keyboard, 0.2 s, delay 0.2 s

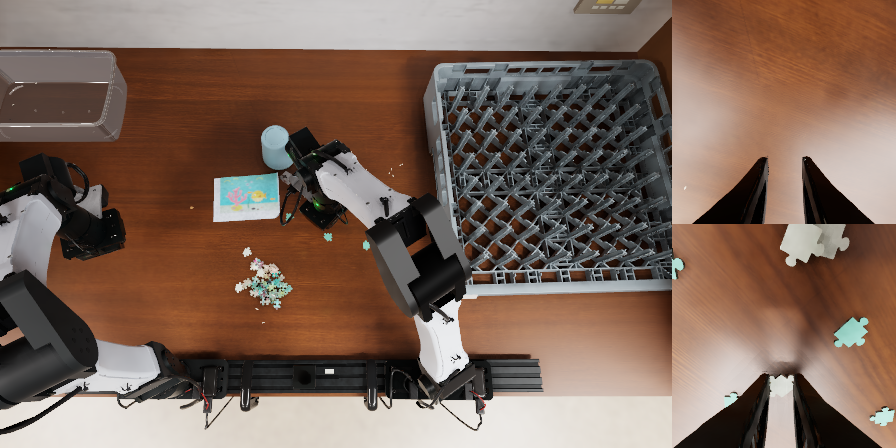R -4 867 296, 2 100 0, 66 -1 75, 17. L -423 814 214, -1 100 0, 94 1 34, 23. Camera 885, 1 95 30, 100 -1 0

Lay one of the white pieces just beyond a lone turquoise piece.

R> a2 f4 s9 q1 x3
